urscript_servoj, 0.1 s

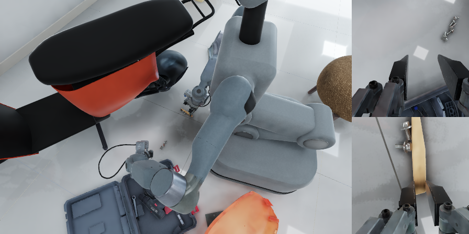R joints -48 53 -53 98 107 12 65, 175 -122 15, 10 -5 -99, -42 -91 0, 14. L joints 6 -21 76 -87 -36 -1 31, 360 275 149, 13 -51 -85, -97 -25 0, 36. Camera 94 626 1244, 13 -49 -86, -96 -27 1
servoj([-0.8436, 0.9220, -0.9317, 1.7143, 1.8625, 0.2070, 1.1265]) # right
rq_move(220) # right
servoj([0.1033, -0.3578, 1.3327, -1.5165, -0.6321, -0.0217, 0.5340]) # left
rq_move(165) # left

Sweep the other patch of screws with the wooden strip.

servoj([-0.8499, 0.9418, -0.9122, 1.7041, 1.8513, 0.1863, 1.1390]) # right
rq_move(255) # right
